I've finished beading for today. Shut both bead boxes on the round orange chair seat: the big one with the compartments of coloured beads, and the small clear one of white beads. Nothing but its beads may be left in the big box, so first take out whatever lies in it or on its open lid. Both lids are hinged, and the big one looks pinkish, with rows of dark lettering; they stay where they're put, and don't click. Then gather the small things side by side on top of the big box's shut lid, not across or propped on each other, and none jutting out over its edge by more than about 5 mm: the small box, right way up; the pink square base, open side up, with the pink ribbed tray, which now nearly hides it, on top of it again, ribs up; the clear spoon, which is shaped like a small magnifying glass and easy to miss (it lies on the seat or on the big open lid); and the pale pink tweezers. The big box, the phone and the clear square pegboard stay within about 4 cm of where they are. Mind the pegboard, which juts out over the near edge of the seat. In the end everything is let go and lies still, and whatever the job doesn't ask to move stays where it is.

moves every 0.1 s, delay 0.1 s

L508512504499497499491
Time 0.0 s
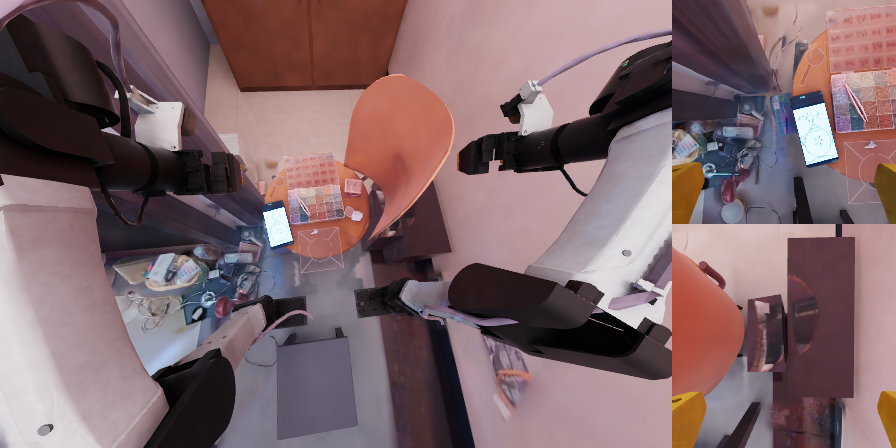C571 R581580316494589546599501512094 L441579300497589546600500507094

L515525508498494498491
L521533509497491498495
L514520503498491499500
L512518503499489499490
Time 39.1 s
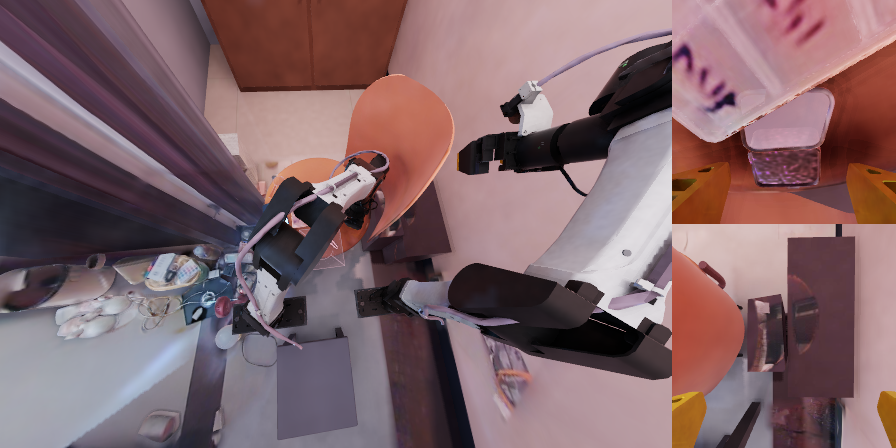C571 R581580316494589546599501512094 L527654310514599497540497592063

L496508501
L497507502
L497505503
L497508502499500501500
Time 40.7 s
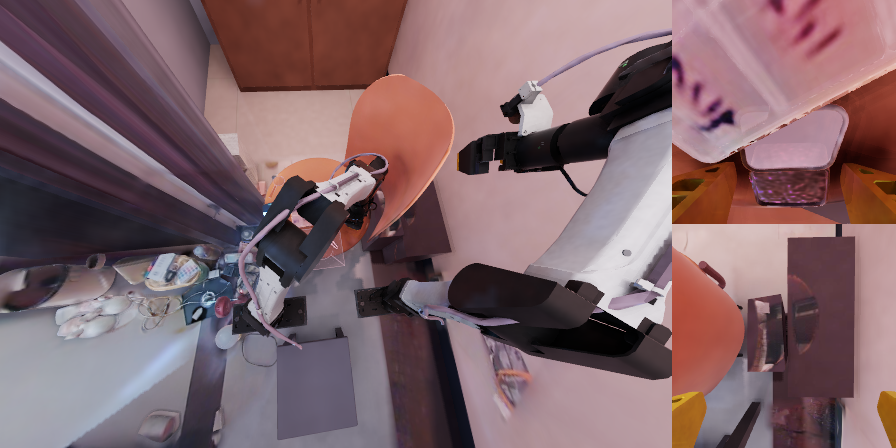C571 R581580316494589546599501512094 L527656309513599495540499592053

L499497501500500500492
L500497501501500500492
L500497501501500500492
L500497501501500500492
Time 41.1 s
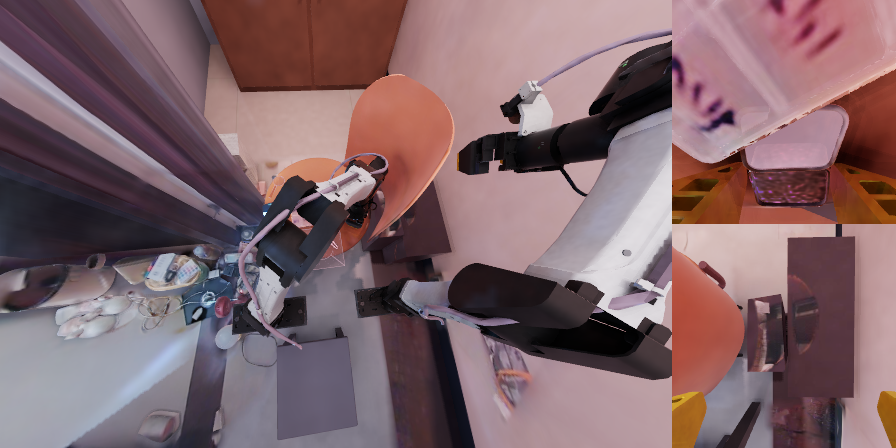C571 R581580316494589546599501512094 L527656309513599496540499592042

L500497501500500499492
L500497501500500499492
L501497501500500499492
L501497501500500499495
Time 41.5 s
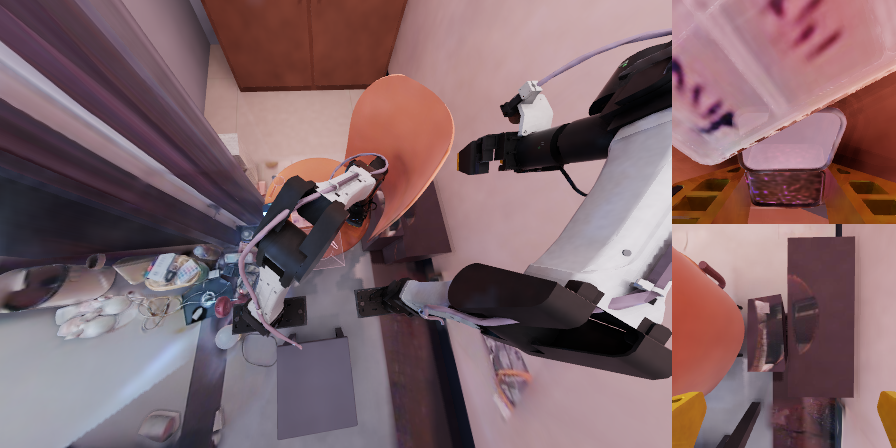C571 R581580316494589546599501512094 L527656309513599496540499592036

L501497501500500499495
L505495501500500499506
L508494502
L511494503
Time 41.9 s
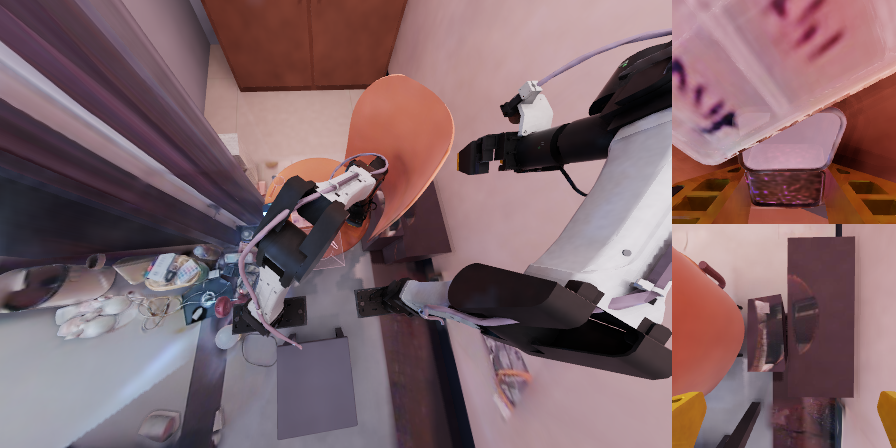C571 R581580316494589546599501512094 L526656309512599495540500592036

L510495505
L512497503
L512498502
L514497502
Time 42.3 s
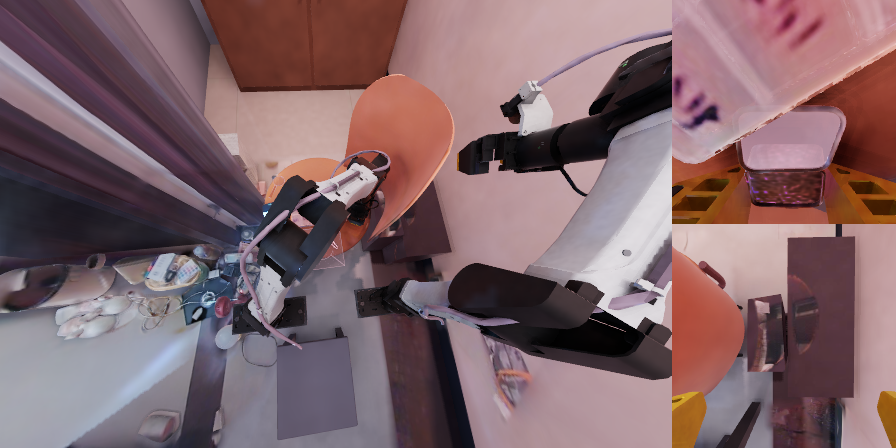C571 R581580316494589546599501512094 L528654311513599496540499592036

L513497502
L510498501
L508500501
L506501500
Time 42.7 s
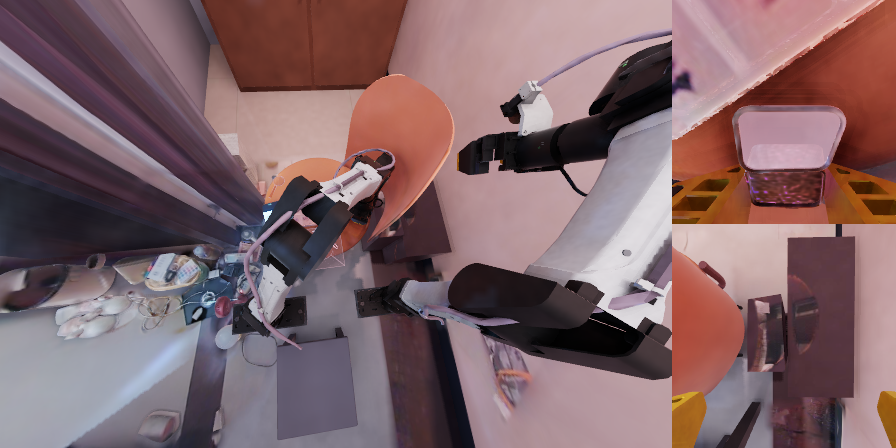C571 R581580316494589546599501512094 L530653311513599496540498592036

L506501500
L506500500
L506500500
L505500500
L505501500
L505501500
L505501500
L505501499
L505501499
L505500500
L504500500
L504500500
L504500500
L504500500
L504500500
L504500500
L504500500
L503500499
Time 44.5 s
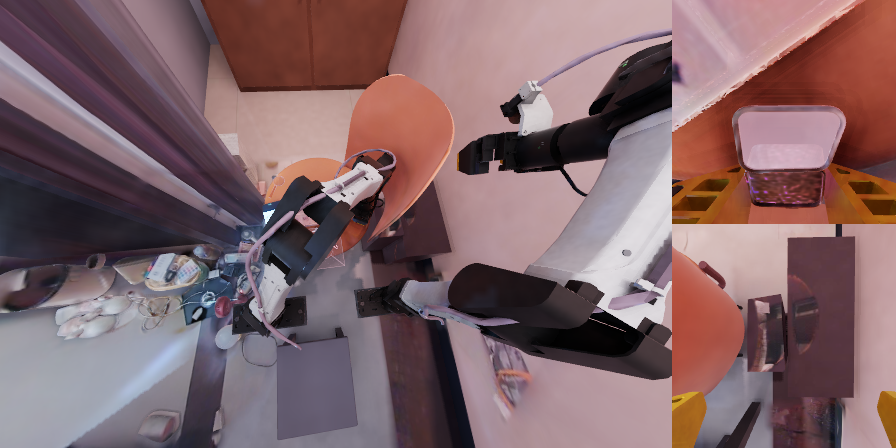C571 R581580316494589546599501512094 L531654311513599496540498592036

hold
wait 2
L501477500503500497500
L501453500506500495500
L488448501507504496500
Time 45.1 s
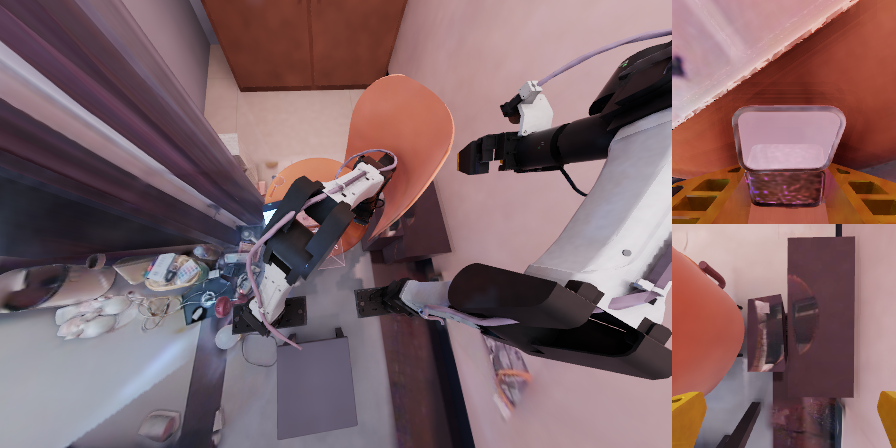C571 R581580316494589546599501512094 L530653310512599494540501592036

L478446504510508497500
L477460504509509498500
L463479502505511503500
L453492498502513507500
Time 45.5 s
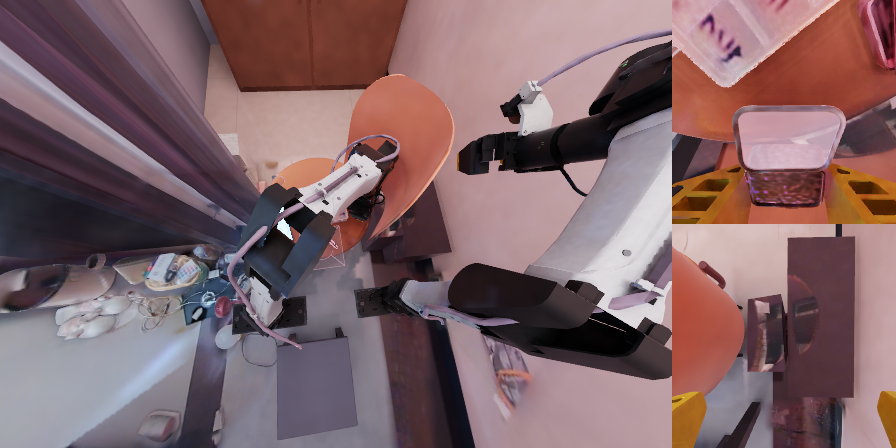C571 R581580316494589546599501512094 L527640310515599500546493589036

L446495496502516509500
L460492499504513506500
L461489499504514505500
L457490498503515506500
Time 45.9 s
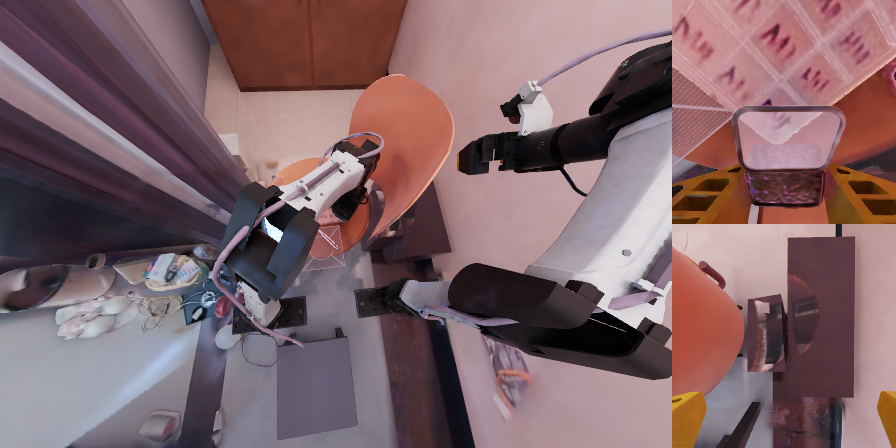C571 R581580316494589546599501512094 L514640309508600497556498583036

L448492496502516508500
L459492498503513506500
L459492498503514506500
L456492496502516507500
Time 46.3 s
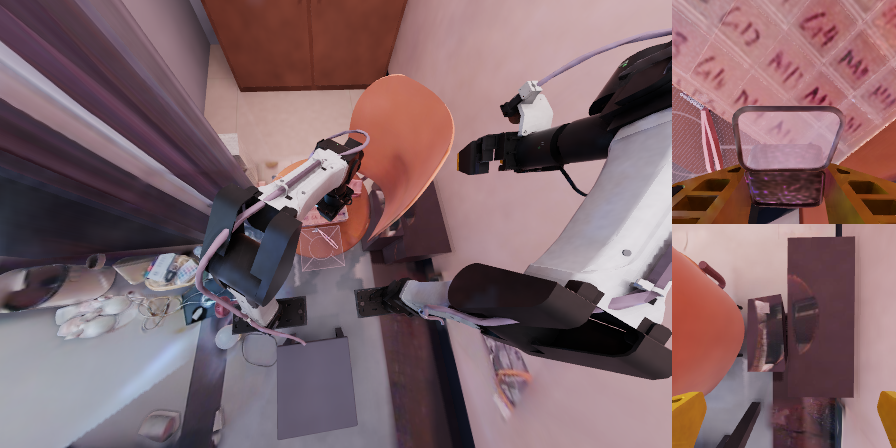C571 R581580316494589546599501512094 L503640308501600496565502576036

L448492495501517508500
L459492497502514507500
L459493497501514507500
L455494495500515507500
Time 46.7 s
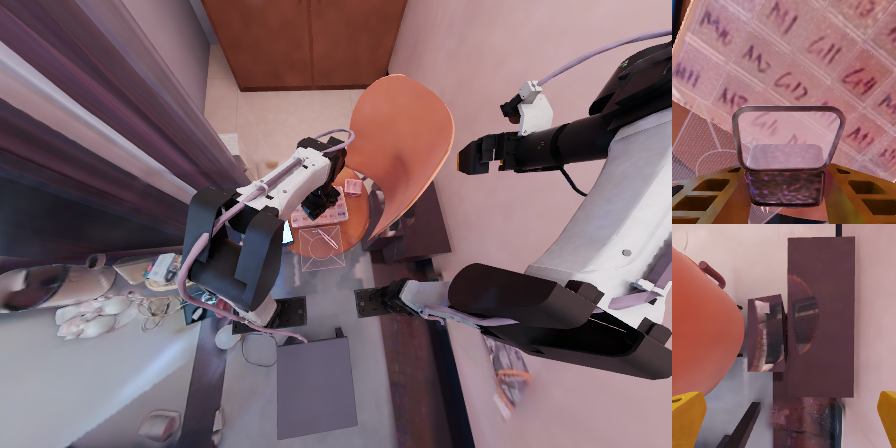C571 R581580316494589546599501512094 L491640308495600495574507567036

L448494493499516508500
L458493495500514507500
L474492496499532504500
L486493496497550501500
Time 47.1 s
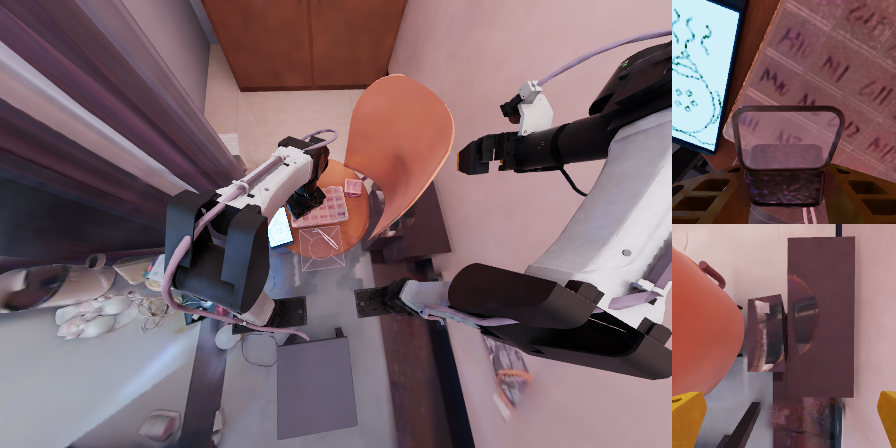C571 R581580316494589546599501512094 L480640307489599493582513555036

L490494496494564499500
L490494496493571498500
L491494496493575498500
L491494496492576497500
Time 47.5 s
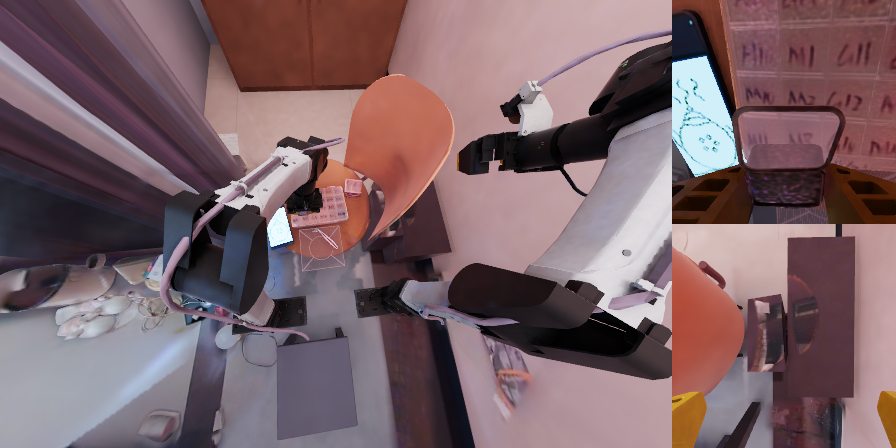C571 R581580316494589546599501512094 L479640307488599493599512495036

L492494497492577497500
L493493497492578497500
L493493497492578497500
L493493497492578497500
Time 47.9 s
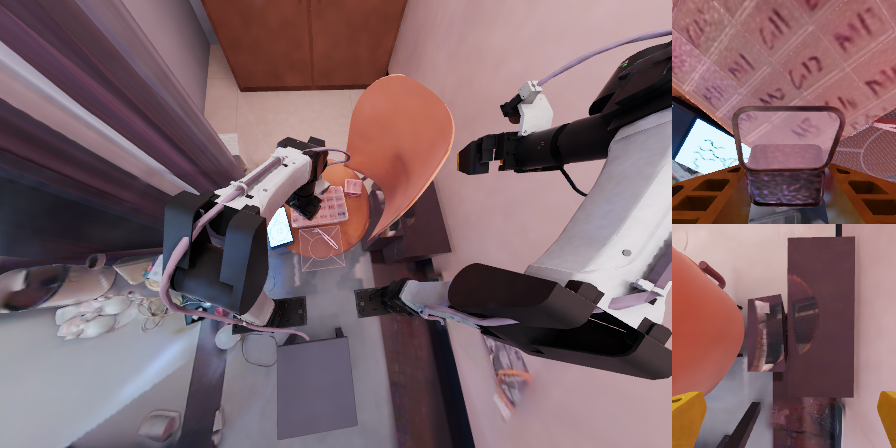C571 R581580316494589546599501512094 L478640307488599493570503428036

L493504497495557498500
L494513497498535499500
L494517496499518500500
L494511496500509500500
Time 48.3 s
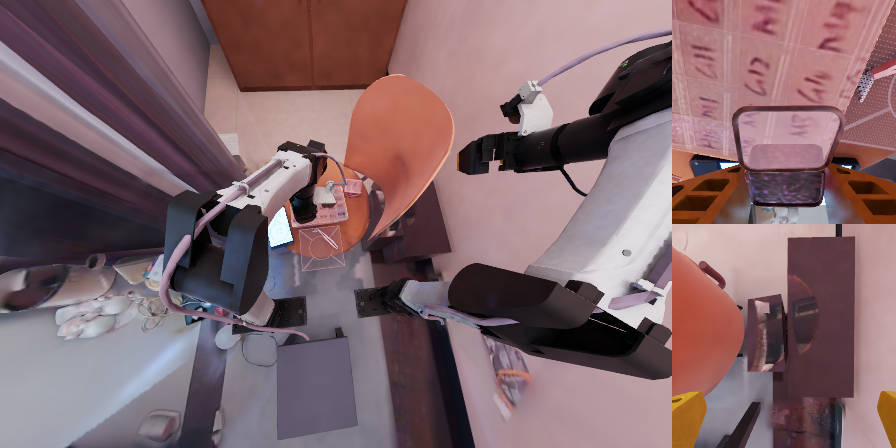C571 R581580316494589546599501512094 L478643307487599494532498405036

L494512496500505500500
L495513496500503500500
L495514496
L494514495
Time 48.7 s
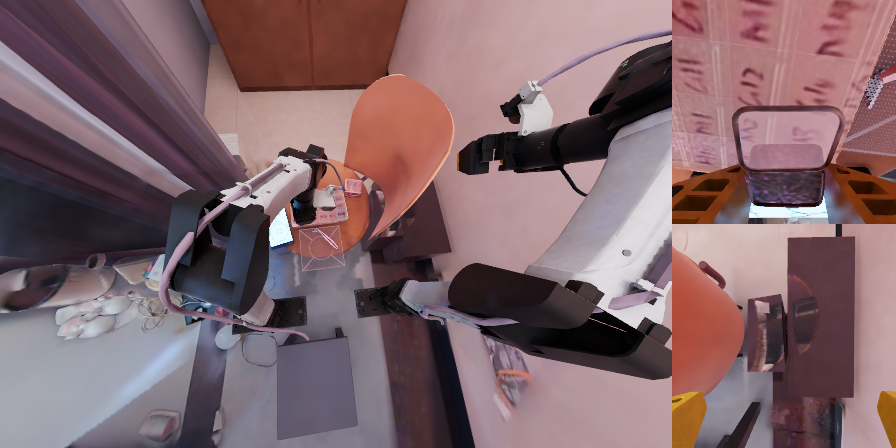C571 R581580316494589546599501512094 L478646307488599496529499404036

L494514495
L494514494
L495514495
L494512495
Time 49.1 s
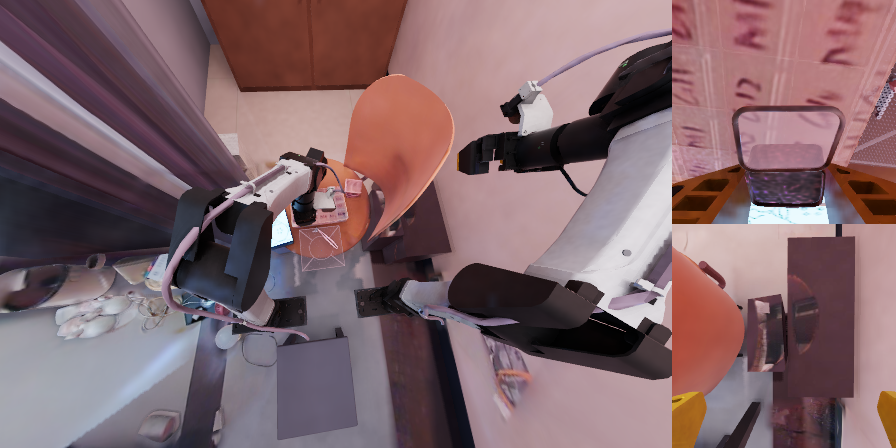C571 R581580316494589546599501512094 L478649307488599496528499404036

L494509495
L495507495
L495506495
L495506495
L495505495
L494505495
L495505495
L495505495
L495505495
L495505495
L495505495
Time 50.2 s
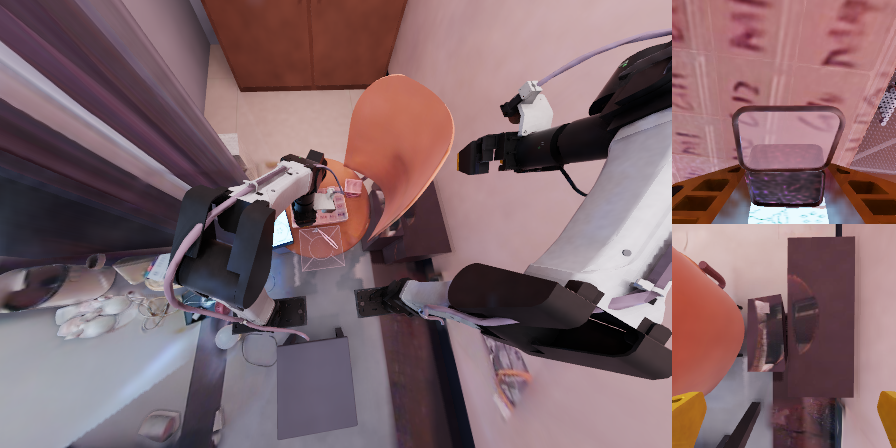C571 R581580316494589546599501512094 L478650306487599495528499404036

L495504497
L496502499
L497501500
L497501500
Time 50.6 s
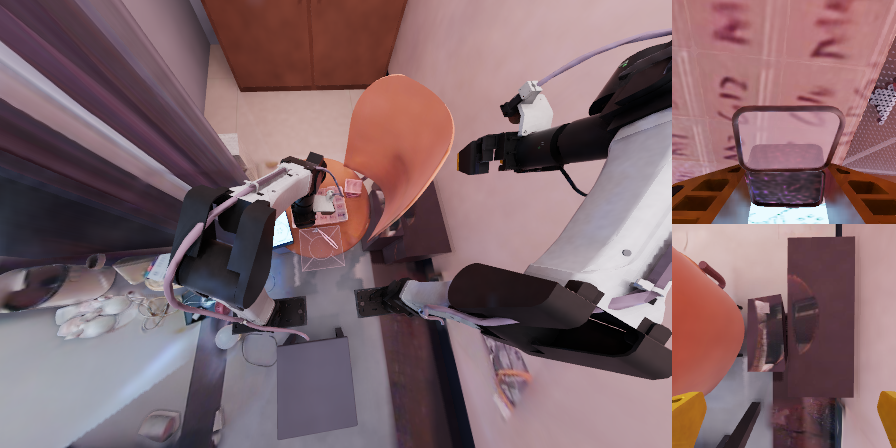C571 R581580316494589546599501512094 L477651306487599494527498404036

L497497500501500500514
L497494500
L497494500501500500517
L497494500501499500509
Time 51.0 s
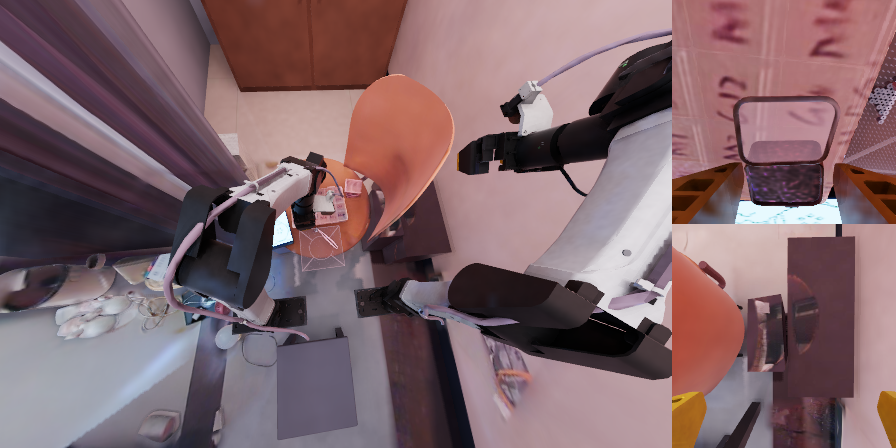C571 R581580316494589546599501512094 L477651305487599494527498404053

L497495501502499500505
L498495501
L497495500
L497495500
L498472501508499498500
L499450502514499496500
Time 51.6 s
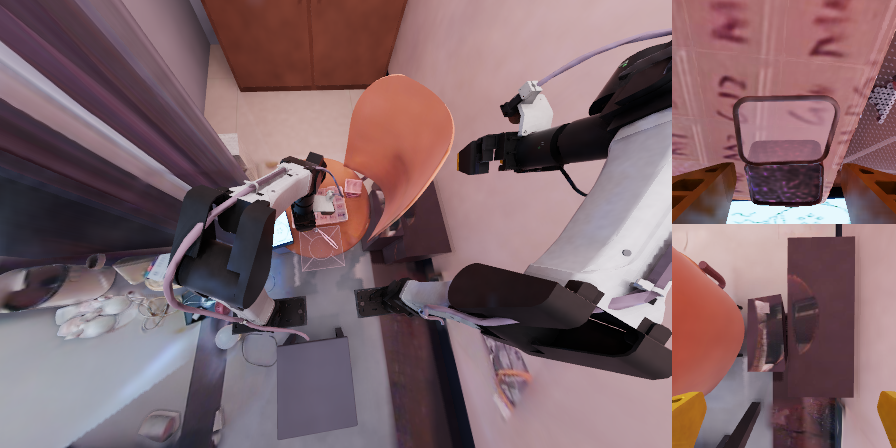C571 R581580316494589546599501512094 L477650305487599495527498404057

L506449506511499503500
L512461508504499511500
L518482511498498517500
L519493512497497517500
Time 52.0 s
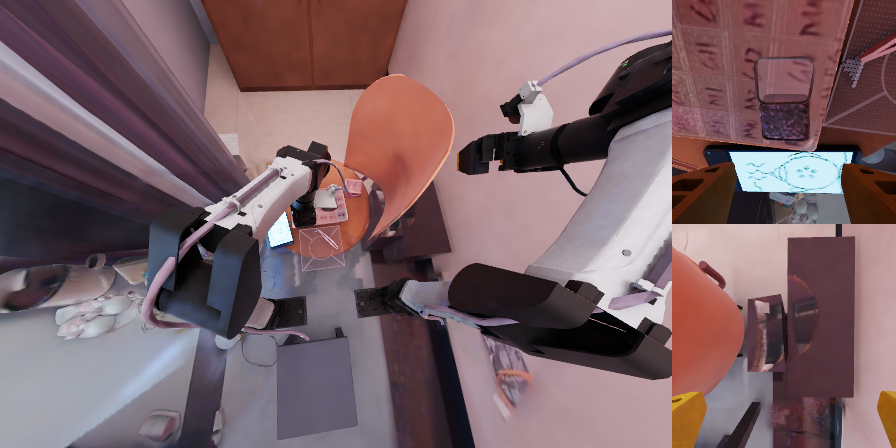C571 R581580316494589546599501512094 L480638306480598498525503403057

L514496512499496516500
L510496512501496512505
L508497511503496509505
L507499508502497507500
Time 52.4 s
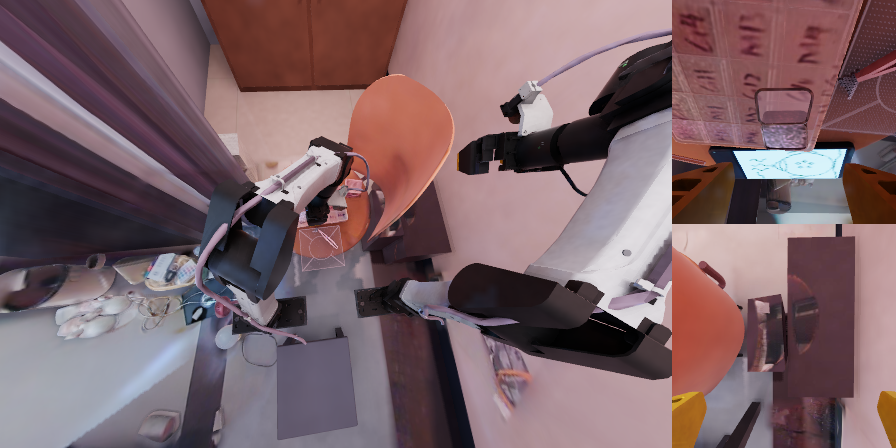C571 R581580316494589546599501512094 L484639307466594492526501403061

L507501507501497506500
L507501506501498506500
L507501506501498506500
L506498505502499504500
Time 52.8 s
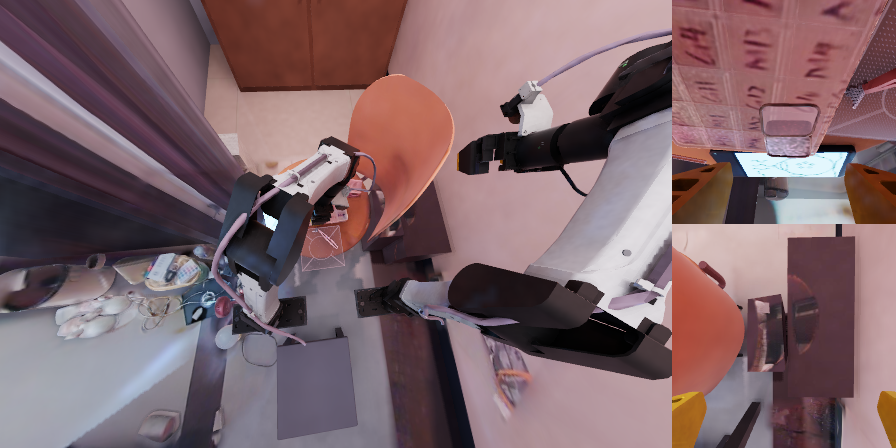C571 R581580316494589546599501512094 L485641308460591489527500404061

L505497505503499502500
L504495505503499501500
L504495505503499501500
L504495504
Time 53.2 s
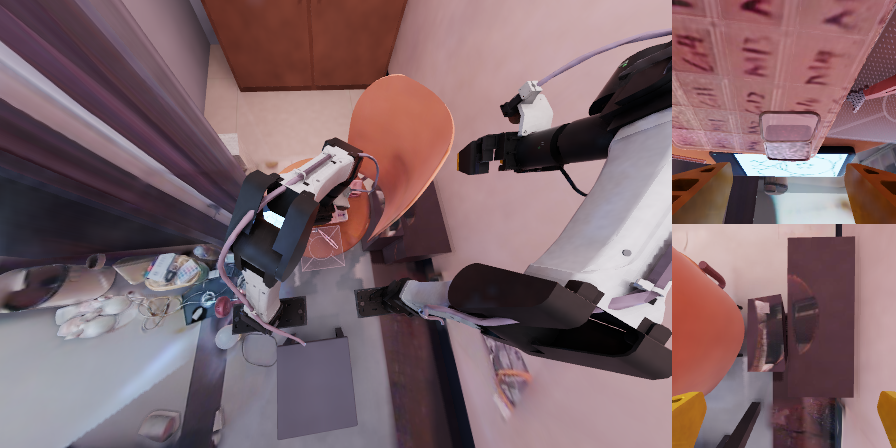C571 R581580316494589546599501512094 L485641308459591489527501404061

L504495504
L504496503
L504496503
L503496503
L503496503
L503496503
L503496503
L503496503
L503496503
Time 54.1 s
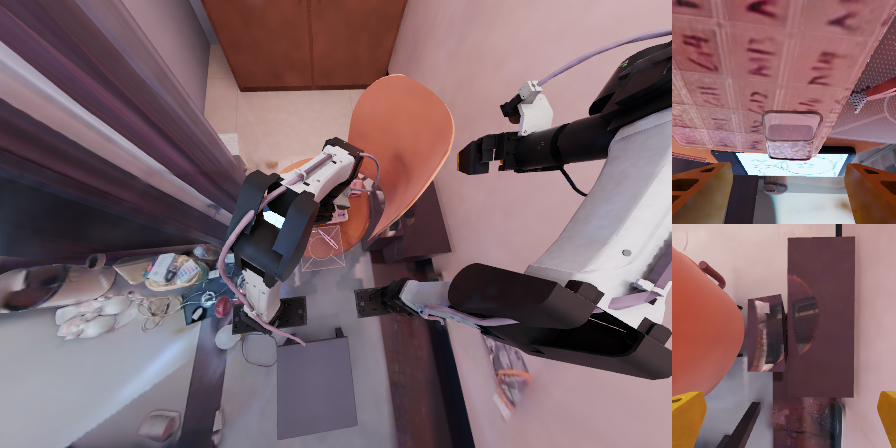C571 R581580316494589546599501512094 L486641309459591490528502404061

L502497502
L501499501
hold
hold
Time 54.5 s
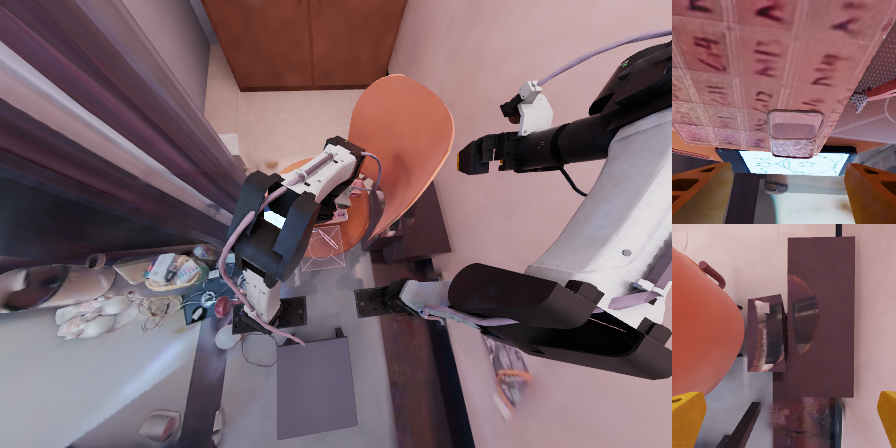C571 R581580316494589546599501512094 L486640309458591491528503404061

L501502499499500501500
L501504499
L501507498498500501500
L501508499498500501500
L501507499
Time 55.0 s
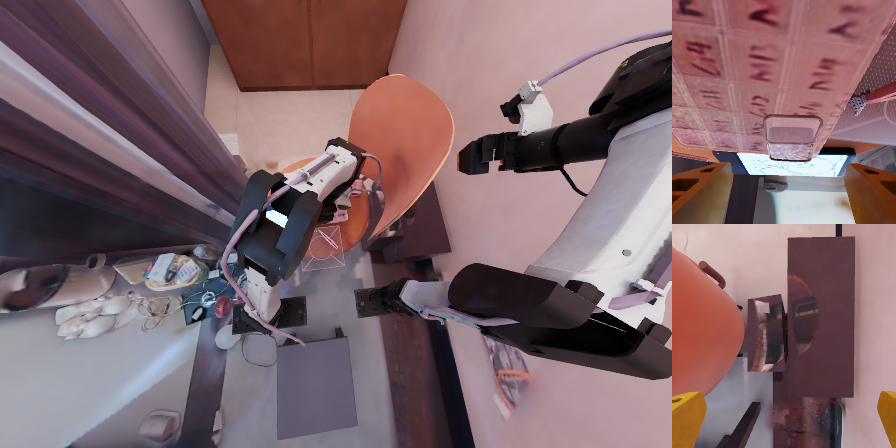C571 R581580316494589546599501512094 L486642309457590489528502404061

L501508499498500501500
L501508500
L501508500
L501508501499500500500
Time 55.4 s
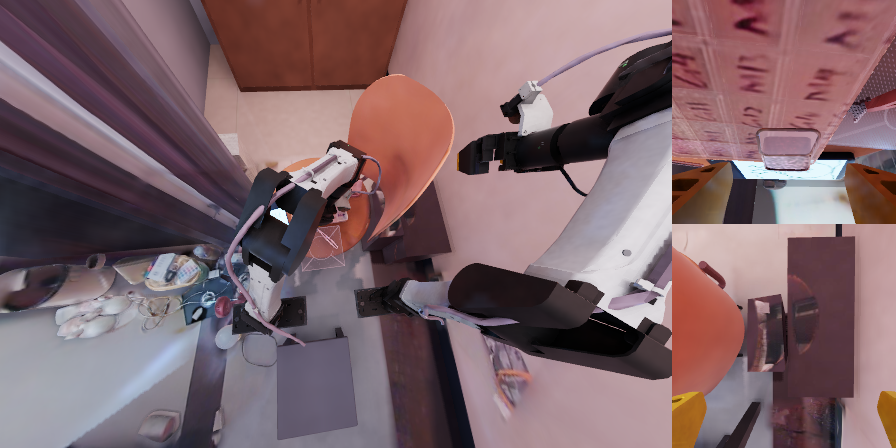C571 R581580316494589546599501512094 L486644308456589487528500404061

L501509501
L501509501499500500500
L501509501
L501509501499500500500
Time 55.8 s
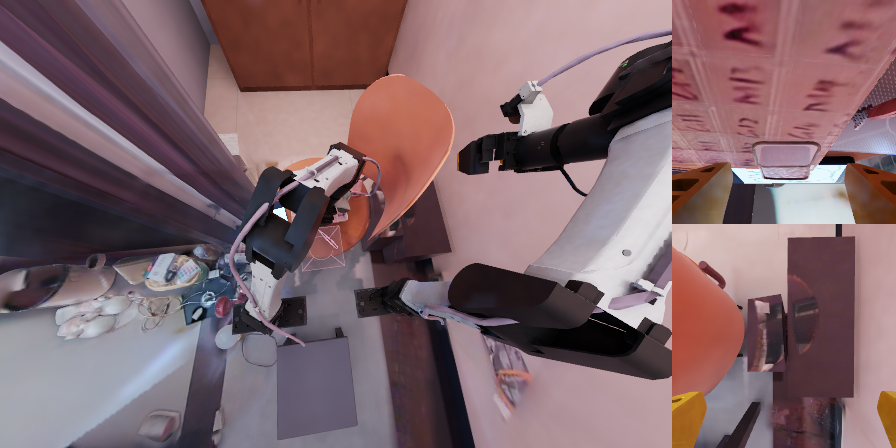C571 R581580316494589546599501512094 L486646308455588485528498404061

L501509501
L501510501
L501510501499500500500
L501509500
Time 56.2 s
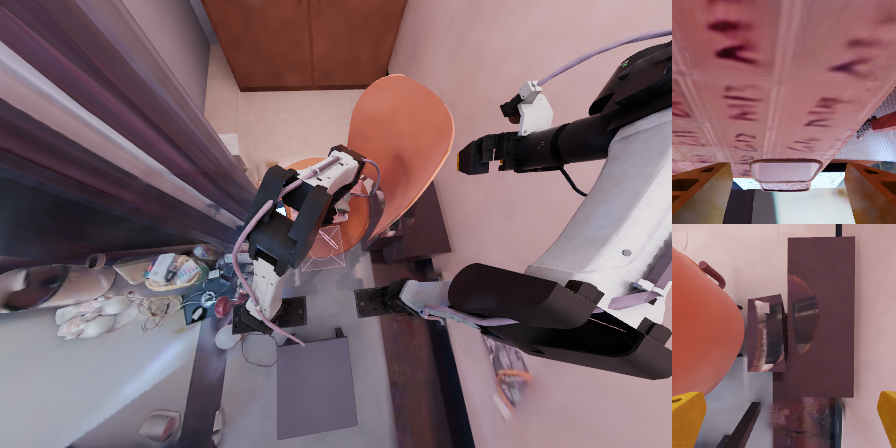C571 R581580316494589546599501512094 L486648308455588485528498404061

L501510500
L501509501499500500500
L501508501
L501510501
